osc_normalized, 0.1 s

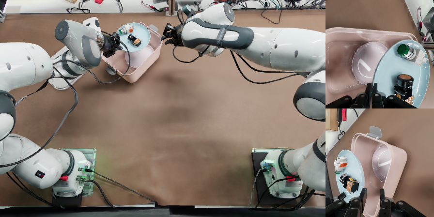R 571 40 254, 24 65 -72, -25 -68 -69, 24. L 558 271 219, 40 -34 -85, 65 -54 53, 2. Camera -46 37 1051, 32 2 -95, 0 -100 -2

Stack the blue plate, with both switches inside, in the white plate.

[0.000, 0.000, 0.000, 0.000, 0.000, 0.000, 0.43, 0.001, -0.001, -0.004, 0.000, 0.000, 0.000, 0.99]
